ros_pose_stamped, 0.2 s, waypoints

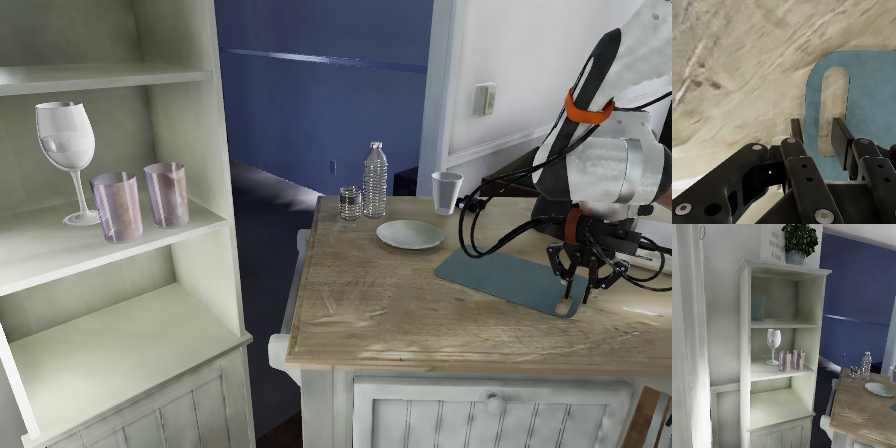R 233 -371 29, 0 0 -100, 100 8 0, 28. Camera 87 479 496, 61 -68 -40, -74 -67 0
pose: {position: {x: 0.2333, y: -0.3715, z: 0.0293}, orientation: {x: 0.679, y: 0.734, z: -0.001, w: 0.001}}
gripper: {position: 0.0277}

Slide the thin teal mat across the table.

pose: {position: {x: 0.2318, y: -0.3683, z: 0.0214}, orientation: {x: 0.679, y: 0.734, z: -0.002, w: 0.002}}
gripper: {position: 0.0270}
